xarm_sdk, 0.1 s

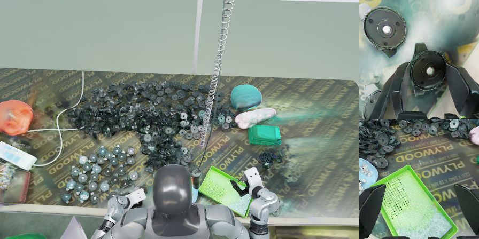R 178 -272 205, 74 33 -59, 40 -92 -1, 82. L 129 185 13, 20 -38 -90, -91 -40 -4, 42. Camera -143 1 1114, 57 -2 -82, -2 -100 1
right.set_servo_cartesian([178.2, -272.2, 204.7, -178.9, -53.9, 22.6])
right.set_gripper_position(850)
left.set_servo_cartesian([129.5, 185.5, 12.7, -177.6, -25.2, -67.1])
left.set_gripper_position(432)

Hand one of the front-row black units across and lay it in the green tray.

right.set_servo_cartesian([192.7, -256.9, 200.2, -183.3, -55.7, 30.7])
left.set_servo_cartesian([130.6, 188.8, 19.0, -177.5, -25.2, -66.1])
left.set_gripper_position(0)
